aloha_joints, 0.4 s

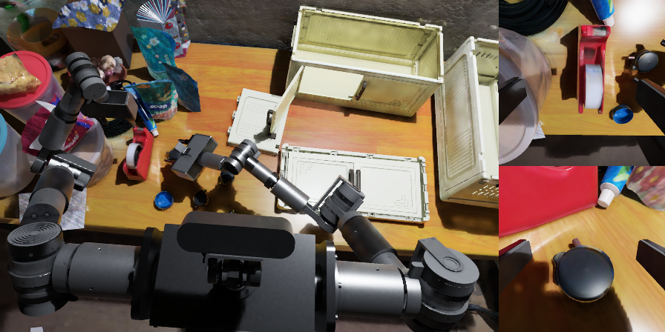R joints 141 -110 -147 -53 41 44 -10, 439 260 53, 35 73 -59, 90 -44 0, 80. L joints -131 -69 120 -114 -51 133 -52, 457 408 208, -1 -1 -100, -1 -100 1, 80. Camera -45 -16 1236, 35 1 -93, 7 -100 2
[-2.285, -1.212, 2.095, -1.990, -0.889, 2.322, -0.910, 1.00, 2.465, -1.911, -2.565, -0.925, 0.724, 0.762, -0.182, 1.00]

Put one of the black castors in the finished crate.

[-2.285, -1.212, 2.095, -1.990, -0.889, 2.322, -0.910, 1.00, 2.460, -1.917, -2.574, -0.896, 0.737, 0.741, -0.195, 1.00]
